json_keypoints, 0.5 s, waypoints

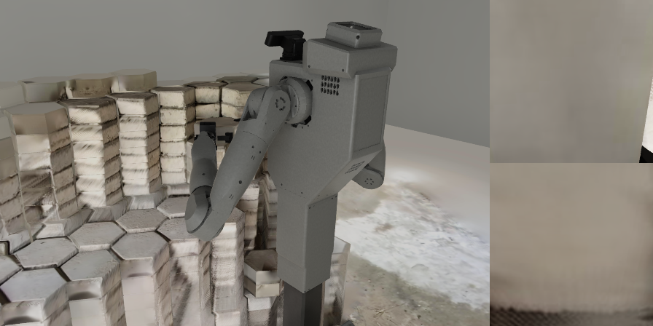R 465 -10 1311, 82 58 1, -3 3 100, 76. L 462 138 1311, 75 -65 -12, -10 7 -99, 76. Camera -1037 1148 1836, 73 -59 -34, -63 -78 0
{"right": {"points": [367.3, -79.5, 1310.4, 466.8, -11.8, 1263.5, 463.6, -8.6, 1359.0]}, "left": {"points": [372.0, 215.6, 1326.1, 457.4, 141.4, 1263.7, 467.3, 134.8, 1359.1]}}

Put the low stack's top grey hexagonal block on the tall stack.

{"right": {"points": [373.1, -80.8, 1308.5, 472.8, -12.4, 1286.7, 470.1, -11.9, 1338.8]}, "left": {"points": [374.6, 216.1, 1330.9, 463.6, 141.0, 1290.1, 467.9, 137.0, 1347.1]}}
